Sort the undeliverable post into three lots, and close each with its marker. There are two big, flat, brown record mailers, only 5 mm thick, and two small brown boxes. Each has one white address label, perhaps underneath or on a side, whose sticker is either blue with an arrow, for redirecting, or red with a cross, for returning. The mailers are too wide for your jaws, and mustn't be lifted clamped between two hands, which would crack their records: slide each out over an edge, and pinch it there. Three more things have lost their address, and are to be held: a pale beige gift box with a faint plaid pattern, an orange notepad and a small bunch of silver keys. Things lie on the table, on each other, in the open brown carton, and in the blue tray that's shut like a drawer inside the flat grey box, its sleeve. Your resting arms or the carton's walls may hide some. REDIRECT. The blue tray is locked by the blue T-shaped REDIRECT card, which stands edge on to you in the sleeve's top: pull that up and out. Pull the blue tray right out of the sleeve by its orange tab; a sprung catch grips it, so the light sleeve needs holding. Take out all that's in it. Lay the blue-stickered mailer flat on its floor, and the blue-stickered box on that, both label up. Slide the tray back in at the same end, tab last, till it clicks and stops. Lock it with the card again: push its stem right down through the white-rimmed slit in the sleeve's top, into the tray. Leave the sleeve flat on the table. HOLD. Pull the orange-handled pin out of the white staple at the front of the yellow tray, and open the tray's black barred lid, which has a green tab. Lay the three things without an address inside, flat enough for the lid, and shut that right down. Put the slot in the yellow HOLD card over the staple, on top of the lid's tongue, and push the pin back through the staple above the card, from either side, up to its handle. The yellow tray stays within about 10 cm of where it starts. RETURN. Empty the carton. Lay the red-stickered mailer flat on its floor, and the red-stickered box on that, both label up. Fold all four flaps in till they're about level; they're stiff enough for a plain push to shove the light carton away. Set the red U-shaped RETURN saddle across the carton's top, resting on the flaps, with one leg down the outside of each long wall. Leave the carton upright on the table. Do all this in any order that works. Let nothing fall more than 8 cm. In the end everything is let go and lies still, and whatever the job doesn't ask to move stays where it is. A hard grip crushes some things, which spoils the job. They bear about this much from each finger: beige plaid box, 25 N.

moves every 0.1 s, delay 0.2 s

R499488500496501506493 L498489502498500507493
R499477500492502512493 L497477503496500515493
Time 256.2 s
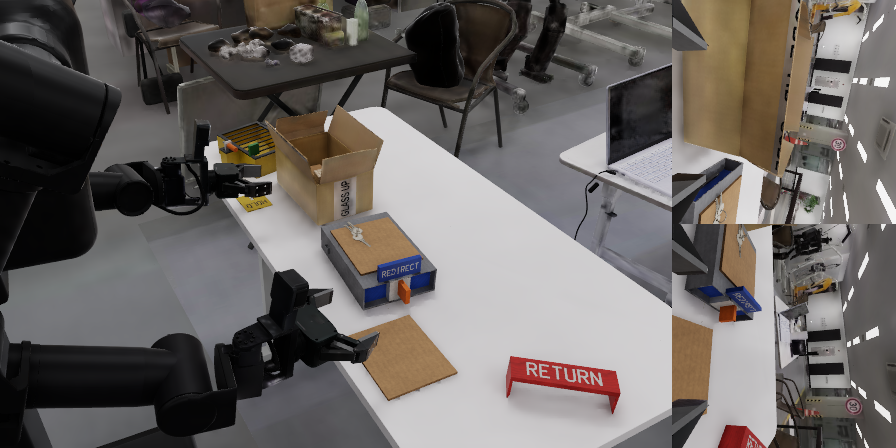C534 R510668439578513561561507421107e394627377 L467668543595513528530483406107e346630487

R499465500490502513487e496488470 L495465504497500516486e473490528
R498465500490502513491e509493468 L495465504497500516490e479492538
R496465503490500513487 L496468501498502517486
R497465503491501513491 L497465503497502516491
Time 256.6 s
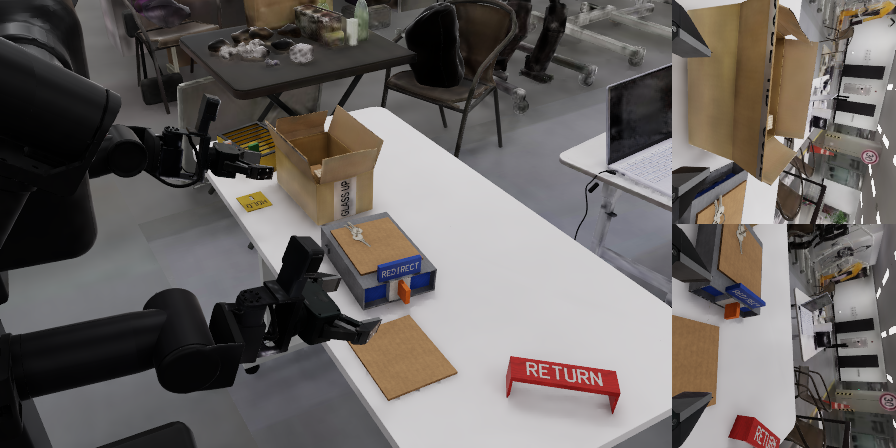C534 R510660438575537555556508418094e394626372 L465660545589537527535484408094e342629493

R501462501491502512487e538516504 L498463508498501515486e526511534
R502462501491502512491e552523518 L497463512499500514490e543515535
R504461501490502510487 L496465514499500515487
R504459499494503507491 L496464516498499514491
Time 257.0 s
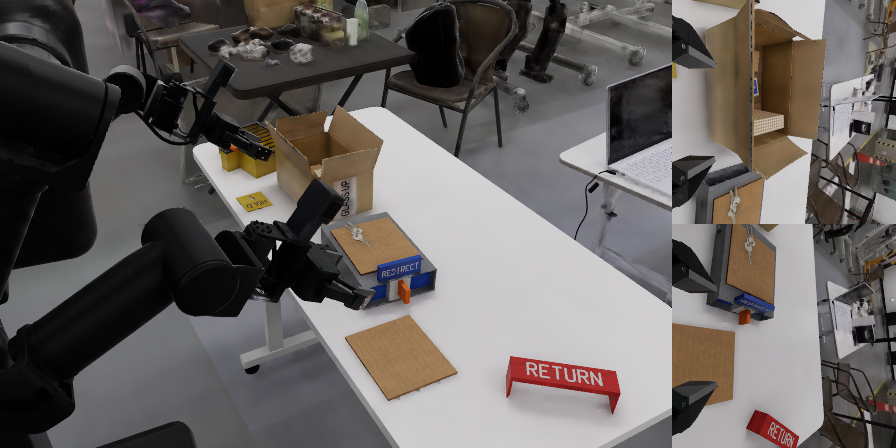C534 R507650438564562546553508415079e405629372 L462650545576562522537488408079e349631506

R506470504496502505495 L501472512499499506494
R503479494491503511500e585489468 L490476517498499513495e513478575
R500474492487503517500e607466437 L485471521497499518500e498455600
R499468488484504522495e631427407 L479469526495499523495e488431615
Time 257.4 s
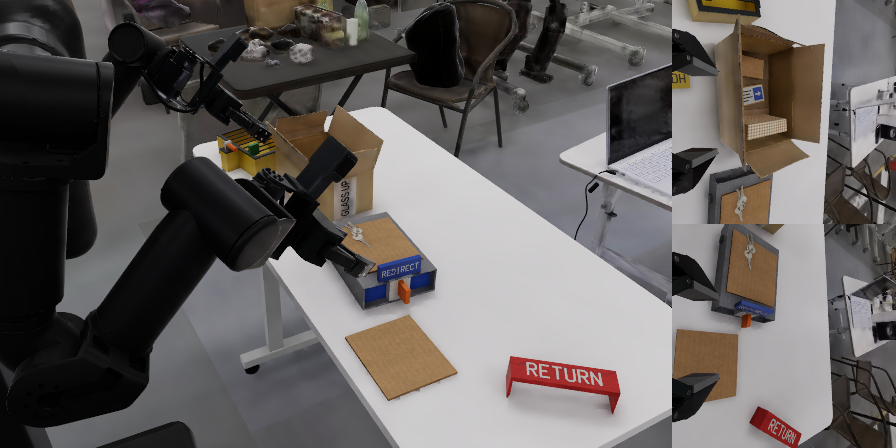C534 R507642442560568542551508414071e425632375 L461642547568571521539490408070e362630521

R495470480480506528495e645392401 L472470530494499528500e486410617
R492477469473509534493e644366413 L465473536495498532495e487395607
R493486457467512536500e628354436 L464475538496497531500e492391586
R498490449464515534495e601356462 L469477536498497526495e498400557
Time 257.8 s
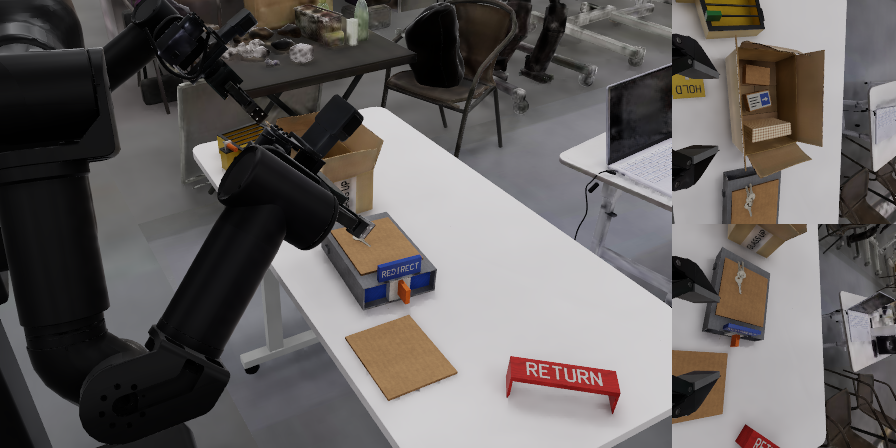C534 R504629452550573547557514419066e451618361 L456632552551585513538491408066e360611548

R506487449466516528500e572371483 L477480529499499521500
R510489460476514518500e540412492 L488489515500500511500
R512490468484512510500e520444494 L498495508501499503500e502484505
R512492481493508502500e506473496
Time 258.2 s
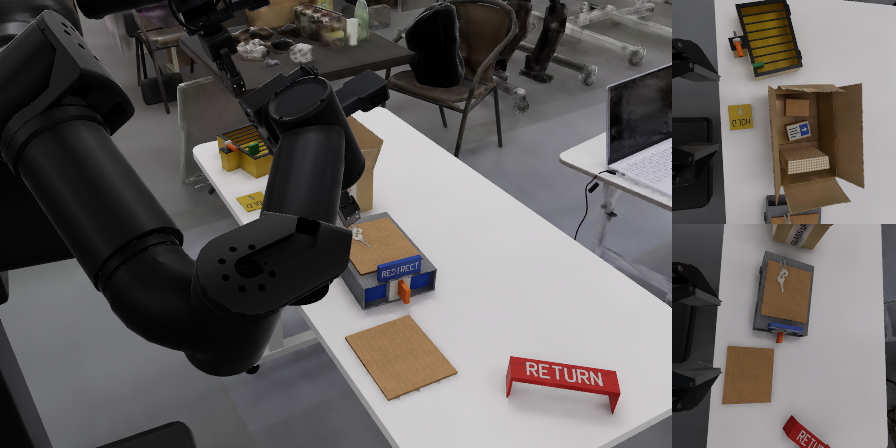C534 R500626444524595519548505413061e478588351 L446624562524597511542500409061e359582568

R505497495
hold
hold
hold
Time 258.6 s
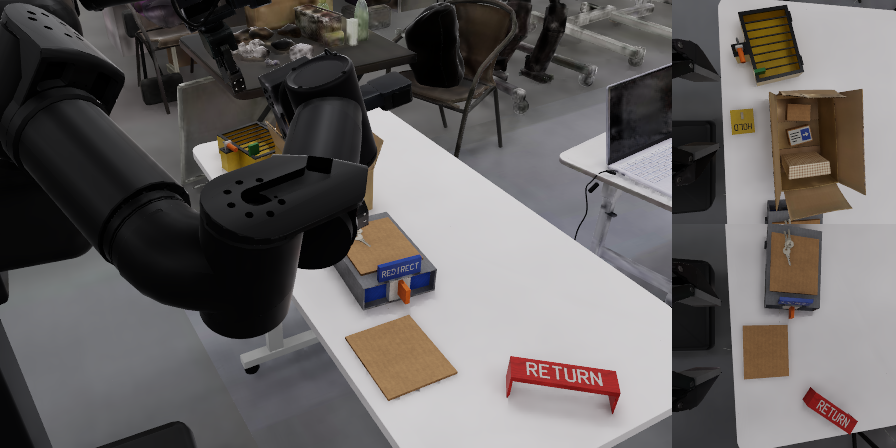C534 R503624439524596511542500409061e482578350 L446624562523597511542500409061e358581567

L497511509505502494495
L494522518510504488495
L487528519511506489491e471542476
L486530515508506490493e476555468
L489525515507510493488
L492523513506514495491
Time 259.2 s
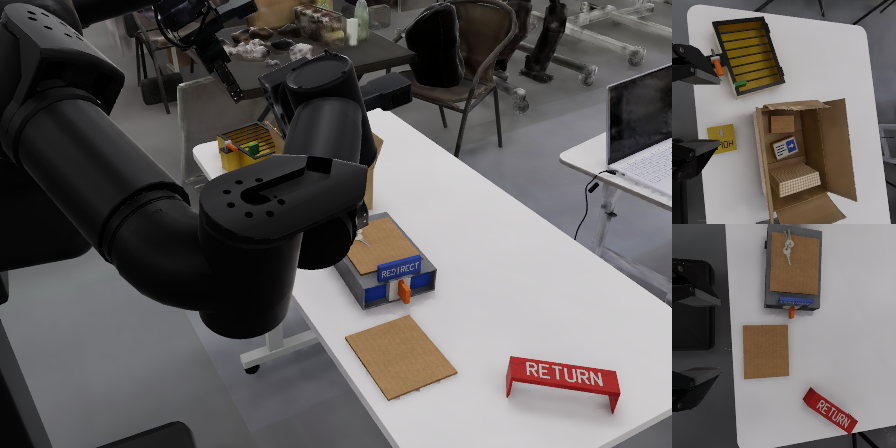C534 R503624439524596511542500409061e482578350 L444633571540588523534509407053e351591561

L495517514507515494487
L494516515508516494490e453474490
L490520513508520498490e452452501
L486523509509524504494e464447508
